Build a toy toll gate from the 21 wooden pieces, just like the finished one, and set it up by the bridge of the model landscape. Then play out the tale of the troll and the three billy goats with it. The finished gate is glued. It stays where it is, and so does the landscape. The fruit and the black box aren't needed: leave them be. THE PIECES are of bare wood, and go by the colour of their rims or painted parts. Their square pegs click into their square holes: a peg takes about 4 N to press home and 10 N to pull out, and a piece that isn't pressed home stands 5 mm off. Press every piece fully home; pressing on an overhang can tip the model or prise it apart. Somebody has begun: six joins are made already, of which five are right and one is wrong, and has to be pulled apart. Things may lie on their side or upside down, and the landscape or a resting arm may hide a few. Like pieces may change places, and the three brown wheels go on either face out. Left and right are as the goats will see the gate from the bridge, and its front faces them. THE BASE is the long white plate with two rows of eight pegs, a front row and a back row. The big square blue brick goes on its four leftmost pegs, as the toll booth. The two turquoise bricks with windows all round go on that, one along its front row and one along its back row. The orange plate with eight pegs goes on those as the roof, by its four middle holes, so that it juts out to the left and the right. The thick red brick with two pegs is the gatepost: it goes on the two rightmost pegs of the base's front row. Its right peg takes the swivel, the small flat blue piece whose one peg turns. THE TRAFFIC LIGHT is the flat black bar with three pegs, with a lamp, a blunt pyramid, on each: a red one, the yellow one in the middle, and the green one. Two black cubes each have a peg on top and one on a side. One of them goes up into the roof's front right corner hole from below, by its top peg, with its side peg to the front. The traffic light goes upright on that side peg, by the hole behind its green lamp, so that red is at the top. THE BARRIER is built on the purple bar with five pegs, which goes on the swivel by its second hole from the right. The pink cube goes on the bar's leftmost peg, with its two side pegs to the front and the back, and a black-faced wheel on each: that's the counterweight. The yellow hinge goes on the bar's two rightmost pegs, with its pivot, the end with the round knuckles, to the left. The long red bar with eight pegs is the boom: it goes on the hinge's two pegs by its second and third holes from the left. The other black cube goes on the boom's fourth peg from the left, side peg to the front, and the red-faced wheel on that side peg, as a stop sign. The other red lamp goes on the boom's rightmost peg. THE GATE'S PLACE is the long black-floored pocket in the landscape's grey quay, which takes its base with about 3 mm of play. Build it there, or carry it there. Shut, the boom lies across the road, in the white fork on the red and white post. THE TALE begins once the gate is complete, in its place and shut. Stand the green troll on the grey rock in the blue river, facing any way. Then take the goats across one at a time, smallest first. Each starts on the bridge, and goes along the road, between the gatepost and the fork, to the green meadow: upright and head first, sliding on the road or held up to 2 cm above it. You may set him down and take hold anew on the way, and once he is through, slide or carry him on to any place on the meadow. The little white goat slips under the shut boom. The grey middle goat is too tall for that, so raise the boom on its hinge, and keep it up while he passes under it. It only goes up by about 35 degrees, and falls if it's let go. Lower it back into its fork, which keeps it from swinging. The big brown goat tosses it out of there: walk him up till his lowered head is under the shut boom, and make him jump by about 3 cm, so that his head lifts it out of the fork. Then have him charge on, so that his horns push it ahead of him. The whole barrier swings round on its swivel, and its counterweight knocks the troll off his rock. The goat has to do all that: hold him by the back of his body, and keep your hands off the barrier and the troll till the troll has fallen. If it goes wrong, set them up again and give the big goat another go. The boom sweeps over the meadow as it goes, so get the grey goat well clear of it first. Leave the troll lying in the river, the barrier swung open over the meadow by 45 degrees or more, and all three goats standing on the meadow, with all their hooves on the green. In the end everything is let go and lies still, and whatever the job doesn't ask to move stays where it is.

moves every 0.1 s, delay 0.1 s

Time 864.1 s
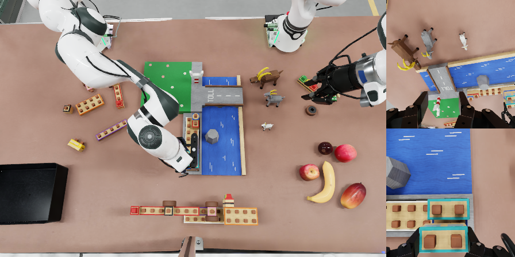C571 R492742296525597501499502400064e401664388 L596682344457588521471508405049e629594446

R506505494
R505505494e503506501
R505504495e503506501
R504504496
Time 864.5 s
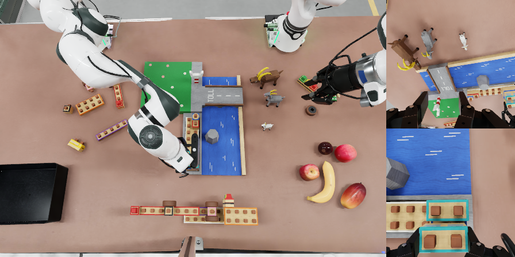C571 R492743295525597501499501400064e401665389 L596682344457588521471508405049e629594446

R503502496
R501501497
R500499498
hold
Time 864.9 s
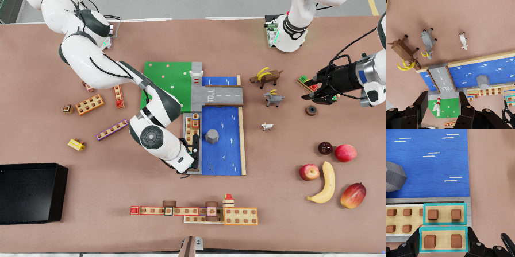C571 R493744295526597500498500400064e402667389 L596682344457588521470508405049e629594446

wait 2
R500500500
R500501500
Re499498499
R500502500
R500502500
R500502500
R500502500
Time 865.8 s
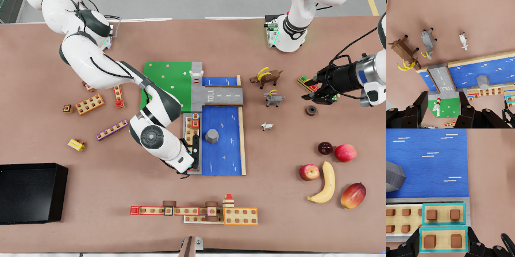C571 R493744294526597499499500400064e403667389 L596682344457588521470508405049e629594446

R500503500e498499499
R500503500
R500502501e498499499
Re497498499
R500501500
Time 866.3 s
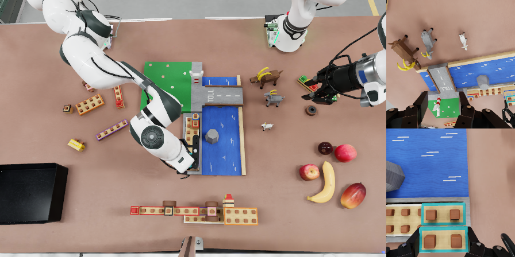C571 R493744294526597499498499400064e403668389 L596682344457588521470508405049e629594446

hold
Re497497499
R500502501e497497499
R500502501e497497499
R500502501
R500502501e497497499
R500503501e497497499
R500504501e497498499
R500505501e497498499
R500504500e497498499
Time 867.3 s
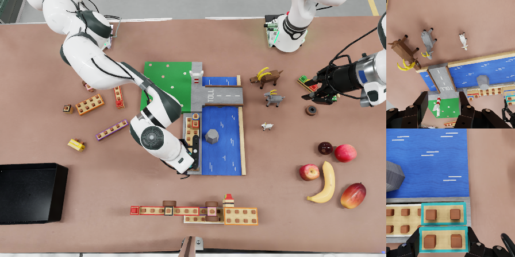C571 R493745294526597500498500400064e403669389 L596682344457588521470508405049e629594446

R500502500e497497499
R500503500e497497499
R500503500
R500503500
R500503500
R500503500
R500503500
R500503500
R500502500
R500502500
R500502500
R500502500
R500502500
R500502500
hold
R499505501
R498508502
R497512503500500501490
R496515504
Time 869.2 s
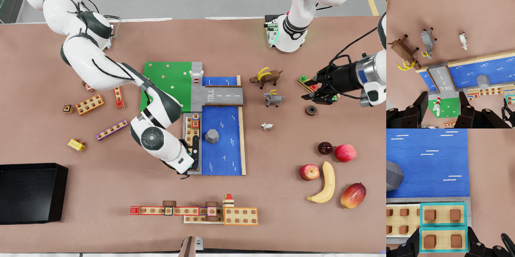C571 R493747294526597499499500400064e403669389 L596682344457588521470508405049e629594446

R494516505501500502490
R493520506502500502490e498503499
R492524507502500503490
R491528508502500503490
R491528508502500503490
R491528508502500503490e499507499
R494514504501500502490e498501499
R498501501500500501490e498496499
R498501501
R498501501
R498501501
R498501501
R498501501
R498501501
R498501501
R498501501
R498501501
R498501501
R498501501
R498501501
R498501501
R498501501
R499500501
R499500501500500500516
R499500501500500500516
